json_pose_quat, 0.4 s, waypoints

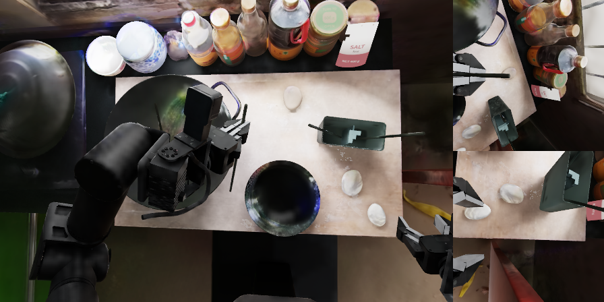R 162 -311 143, 46 4 -88, 9 -100 0, 68. L 356 69 267, 45 -45 -77, -46 -86 23, 5. Camera 280 12 871, 5 14 -99, 1 -99 -14
{"right": {"position": [0.162, -0.311, 0.143], "rotation": [0.010, -0.970, -0.042, -0.240], "gripper": 0.068}, "left": {"position": [0.356, 0.069, 0.267], "rotation": [0.187, 0.920, -0.194, 0.286], "gripper": 0.005}}

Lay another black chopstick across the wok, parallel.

{"right": {"position": [0.162, -0.310, 0.143], "rotation": [0.010, -0.970, -0.043, -0.240]}, "left": {"position": [0.383, 0.159, 0.226], "rotation": [0.128, 0.980, -0.054, 0.139], "gripper": 0.000}}
